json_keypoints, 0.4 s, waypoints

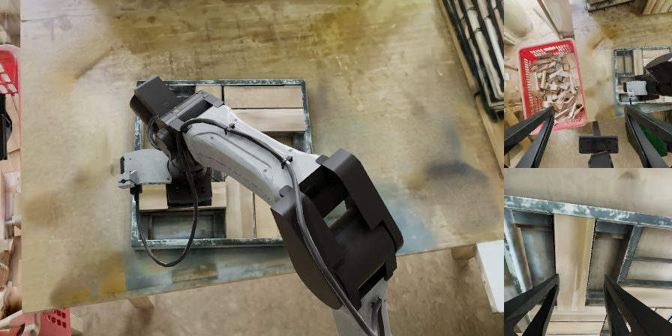R 306 38 39, 3 9 -100, 99 10 4, 62. L 271 275 321, 47 1 -88, 0 -100 -1, 98. Camera -2 4 852, 38 -9 -92, -3 -100 8
{"right": {"points": [302.2, 27.9, 158.0, 265.3, 34.1, 36.8, 347.0, 42.7, 40.2]}, "left": {"points": [214.0, 273.7, 427.0, 270.9, 216.2, 320.4, 270.7, 334.4, 322.1]}}

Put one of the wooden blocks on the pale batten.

{"right": {"points": [296.9, 2.9, 156.6, 254.5, 1.0, 37.2, 336.1, 3.5, 36.0]}}
